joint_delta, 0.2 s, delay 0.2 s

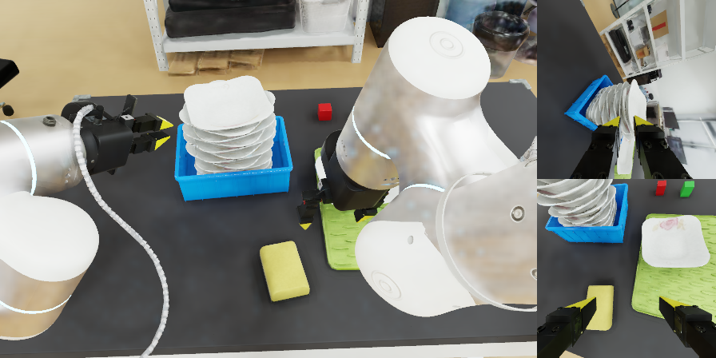R joints 73 -53 -44 127 -9 71 32, 556 -73 117, 27 17 -95, 20 -97 -11, 85. L joints 20 -35 -16 128 0 121 -13, 676 210 209, 75 -49 -45, 25 -42 87, 16. Camera 91 32 686, 70 0 -71, -3 -100 -3

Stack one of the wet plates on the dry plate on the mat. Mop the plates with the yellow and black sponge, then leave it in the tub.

R513454549453509428542500 L489456482513473580435499
